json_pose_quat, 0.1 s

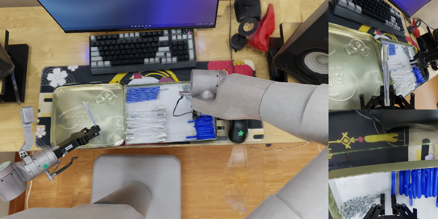R 346 -267 16, 0 0 -100, -100 7 0, 12. L 273 54 75, 57 -69 -44, -21 -64 74, 8. Camera 164 -166 768, 23 0 -97, -2 -100 -1
{"right": {"position": [0.346, -0.267, 0.016], "rotation": [0.002, 0.682, -0.731, 0.000], "gripper": 0.012}, "left": {"position": [0.273, 0.054, 0.075], "rotation": [0.423, 0.848, 0.037, 0.317], "gripper": 0.008}}

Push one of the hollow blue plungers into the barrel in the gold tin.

{"right": {"rotation": [0.003, 0.682, -0.731, 0.000]}, "left": {"position": [0.280, 0.055, 0.083], "rotation": [0.445, 0.858, 0.025, 0.256], "gripper": 0.000}}
